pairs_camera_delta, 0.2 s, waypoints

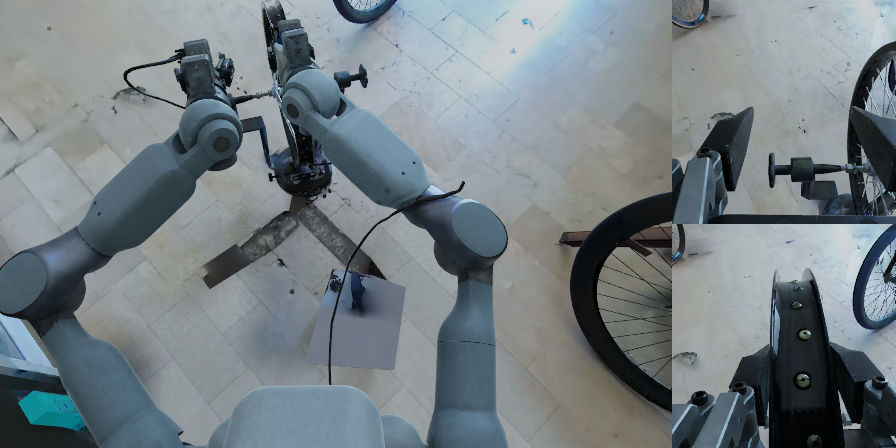R -113 -393 1059, -23 -61 76, 97 -23 11, 37. L -265 -331 984, -24 -63 73, 97 -23 12, 63. Camera 1507, 0 -38 -92

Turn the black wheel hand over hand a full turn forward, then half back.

R: position x=+4 y=+20 z=-4 rotation rx=+1.5 ry=-1.2 rz=+0.5 grip=-4 | L: position x=+0 y=+0 z=+0 rotation rx=+0.1 ry=+0.2 rz=-0.1 grip=+1
